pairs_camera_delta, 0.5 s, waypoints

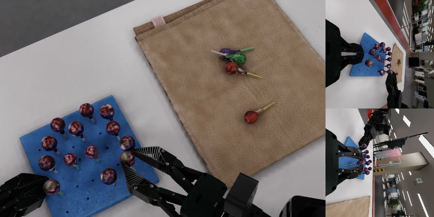R -55 87 682, -84 -46 29, 54 -69 49, 25. L -215 134 727, 52 -29 80, 73 63 -25, 0. Camera 745, 0 -41 -91

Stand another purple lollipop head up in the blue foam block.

R: position x=-3 y=+2 z=+5 rotation rx=+0.0 ry=+0.4 rz=-0.4 grip=-25 | L: position x=-2 y=+16 z=+11 rotation rx=-2.3 ry=-0.7 rz=-0.4
